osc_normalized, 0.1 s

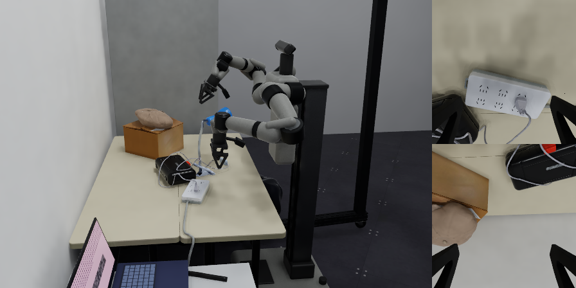R 357 -173 342, 55 1 -83, 3 100 4, 89. L 311 177 151, 3 -1 -100, 2 100 0, 89. Camera 499 1796 828, -10 -93 -34, -99 11 0

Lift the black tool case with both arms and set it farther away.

[0.000, 0.000, 0.000, 0.000, 0.000, 0.000, -0.98, 0.007, -0.007, 0.001, -0.005, 0.000, 0.014, -0.97]
